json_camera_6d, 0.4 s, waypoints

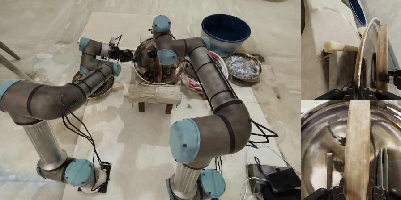R 51 -241 953, 2 24 97, 100 7 -4, 44. L -90 -253 987, 88 15 44, 47 -20 -86, 8. Camera 1018, 1 -55 -84
{"right": {"position": [0.051, -0.241, 0.953], "rotation": [0.076, -0.967, 0.242, 0.997, 0.069, -0.037], "gripper": 0.044}, "left": {"position": [-0.090, -0.253, 0.987], "rotation": [0.039, -0.969, 0.244, 0.466, -0.199, -0.862], "gripper": 0.008}}

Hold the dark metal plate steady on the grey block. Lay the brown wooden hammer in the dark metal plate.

{"right": {"position": [0.059, -0.251, 0.908], "rotation": [0.076, -0.968, 0.241, 0.997, 0.069, -0.037], "gripper": 0.070}, "left": {"position": [-0.089, -0.254, 0.987], "rotation": [0.039, -0.970, 0.241, 0.465, -0.196, -0.863], "gripper": 0.000}}
